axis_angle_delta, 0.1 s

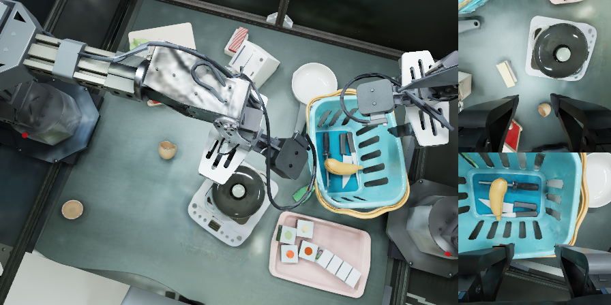R 156 -256 193, 8 4 -100, 93 35 9, 46. L 9 23 199, 1 0 -100, -98 19 -1, 43. Camera -119 -10 719, 22 6 -97, 27 -96 1

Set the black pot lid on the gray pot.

done
